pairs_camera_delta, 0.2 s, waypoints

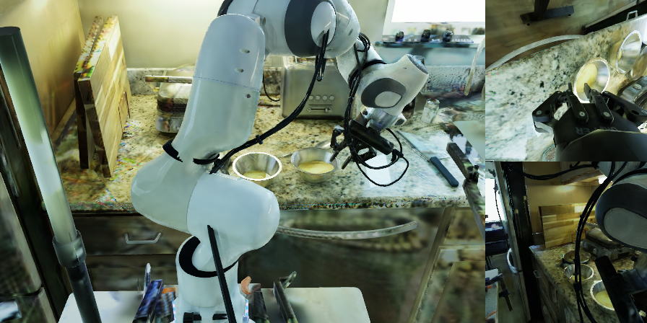R 270 -1 1291, -41 67 62, -86 -51 -1, 34. Camera 804, 0 -82 -57

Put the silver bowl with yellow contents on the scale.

position x=-3 y=+14 z=+11 rotation rx=+0.1 ry=+1.1 rz=-0.8 grip=+1
